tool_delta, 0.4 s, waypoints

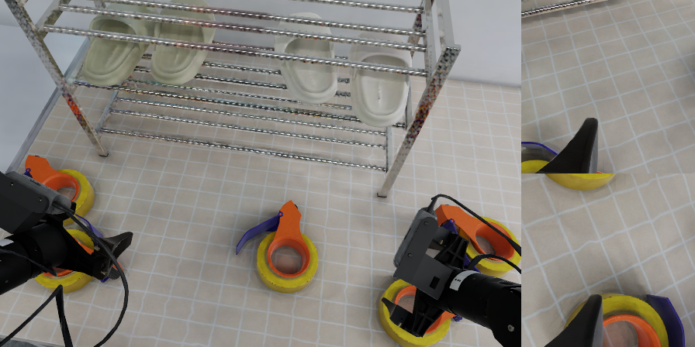R 223 599 209, -21 84 50, 50 -35 79, 99. L -240 532 257, 37 66 66, 88 -2 -47, 99. Camera 768, 0 84 55, 100 0 0

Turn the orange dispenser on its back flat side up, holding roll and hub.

R466520457487514555501 L496499502500498499500
